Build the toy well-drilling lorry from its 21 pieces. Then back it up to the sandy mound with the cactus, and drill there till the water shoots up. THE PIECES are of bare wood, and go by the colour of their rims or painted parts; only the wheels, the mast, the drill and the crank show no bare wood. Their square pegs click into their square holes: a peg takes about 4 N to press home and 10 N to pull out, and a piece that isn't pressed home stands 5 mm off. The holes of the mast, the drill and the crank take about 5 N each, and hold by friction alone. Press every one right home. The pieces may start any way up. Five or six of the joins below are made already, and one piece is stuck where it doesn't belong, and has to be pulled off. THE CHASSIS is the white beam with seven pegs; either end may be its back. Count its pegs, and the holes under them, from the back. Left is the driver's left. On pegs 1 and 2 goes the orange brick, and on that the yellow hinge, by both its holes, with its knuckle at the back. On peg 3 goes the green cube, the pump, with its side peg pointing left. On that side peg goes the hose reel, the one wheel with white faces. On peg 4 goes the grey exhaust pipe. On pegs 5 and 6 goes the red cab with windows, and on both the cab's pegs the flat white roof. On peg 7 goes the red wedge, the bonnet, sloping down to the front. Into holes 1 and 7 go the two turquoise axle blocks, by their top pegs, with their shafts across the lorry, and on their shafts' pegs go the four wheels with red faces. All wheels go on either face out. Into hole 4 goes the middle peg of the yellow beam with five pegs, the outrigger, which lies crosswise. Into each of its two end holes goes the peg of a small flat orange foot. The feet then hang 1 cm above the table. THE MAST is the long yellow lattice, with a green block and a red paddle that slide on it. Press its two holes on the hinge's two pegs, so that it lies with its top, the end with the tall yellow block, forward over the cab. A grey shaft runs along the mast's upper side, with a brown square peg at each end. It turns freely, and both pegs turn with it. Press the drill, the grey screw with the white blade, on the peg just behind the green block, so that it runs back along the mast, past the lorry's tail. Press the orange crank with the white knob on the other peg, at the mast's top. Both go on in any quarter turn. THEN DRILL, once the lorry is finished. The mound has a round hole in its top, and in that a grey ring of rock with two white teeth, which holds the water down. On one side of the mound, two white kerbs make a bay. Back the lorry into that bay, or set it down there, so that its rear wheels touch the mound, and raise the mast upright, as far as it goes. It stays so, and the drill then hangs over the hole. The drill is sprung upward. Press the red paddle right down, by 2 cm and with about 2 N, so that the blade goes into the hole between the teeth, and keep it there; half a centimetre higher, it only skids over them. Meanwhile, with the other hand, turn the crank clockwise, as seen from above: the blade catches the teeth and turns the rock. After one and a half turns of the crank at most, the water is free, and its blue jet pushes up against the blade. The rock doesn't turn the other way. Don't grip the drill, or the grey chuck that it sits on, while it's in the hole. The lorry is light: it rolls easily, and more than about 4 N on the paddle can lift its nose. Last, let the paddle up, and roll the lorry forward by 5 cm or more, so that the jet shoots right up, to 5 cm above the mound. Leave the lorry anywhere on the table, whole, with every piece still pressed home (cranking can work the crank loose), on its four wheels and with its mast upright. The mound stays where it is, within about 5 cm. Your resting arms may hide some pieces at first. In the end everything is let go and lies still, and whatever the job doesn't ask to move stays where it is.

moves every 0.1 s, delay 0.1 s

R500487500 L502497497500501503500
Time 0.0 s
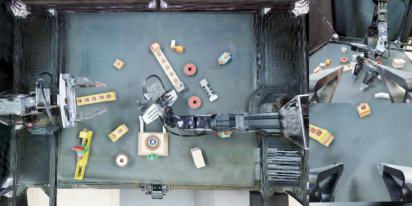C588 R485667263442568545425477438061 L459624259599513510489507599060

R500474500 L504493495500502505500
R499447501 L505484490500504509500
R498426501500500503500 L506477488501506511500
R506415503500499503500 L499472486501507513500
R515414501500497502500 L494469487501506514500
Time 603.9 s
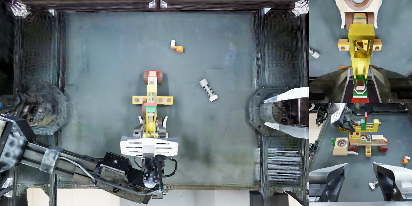C588 R560598247420560501499500400043 L491635240501586550600501498031

R493512501501500496500 L499500498
R494513501501500495500 L499500498
R494512501501500495500 L499500498
R494513501501500495500 L499501498
R494513501501500495500 L499503498
R493512501501500495500 L499506498501499499490
R493512501501500496500 L499507497
R493512501501500495500 L499509497
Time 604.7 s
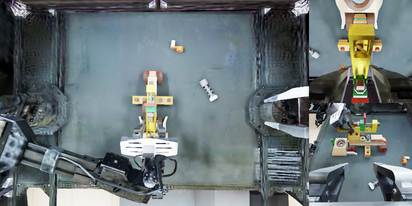C588 R560598248420560501498500400043 L491636240501586550600500499031

R494512501501500495500 L499506498
R494513500501500495500 L499504499
R493513500501500495500 L499502500
R493512501501499496500 L500502500
R493512501501500496500 L500502500
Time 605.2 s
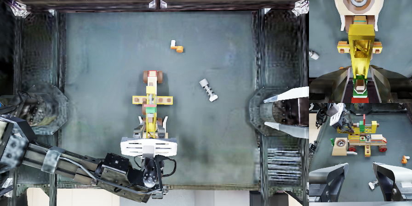C588 R560598247420560501499500400043 L491638239501586551600500499031

R493512502501501496500 L500503500
R494512501501500495500 L500502500
R494513501501499495500
R494512501501500495500
R494513502501501495500
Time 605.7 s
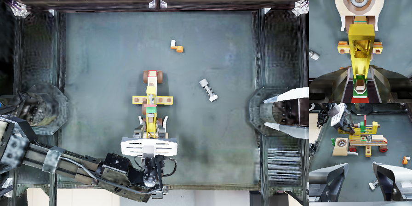C588 R560598247420560501499500400043 L491639239501586550600500499030

R494512501501500495500
R493512501501500495500
R493512501501500495500
R494512501501500496500
R493512501501500495500
R493512502501500496500
R493512501501500496500
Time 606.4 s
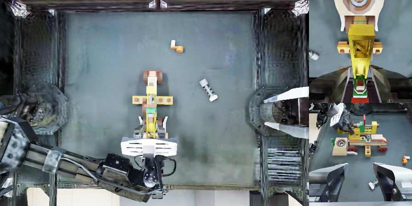C588 R560598247420560501499500400043 L491639239501586551600500499030

R493512502501500495500
R494512502501500495500
R494513502501500495500
R493513502501501495500
R493512502501500495500
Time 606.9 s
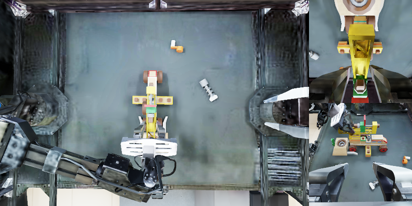C588 R560598247420560501499500400043 L491639239501586551600500498030

R493512501501500495500
R493513501501500495500
R494511502501500496500
R493512501501500496500
R493512502501500496500
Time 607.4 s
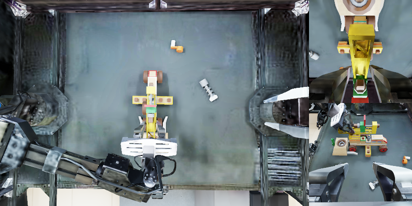C588 R560598247420560501499500400043 L491639239501586551600500498030

R494513501501500495500
R494513502501500495500
R494513502501500495500
R493513502501501495500 L500502500499499500490
R494512502501501495500 L500503501
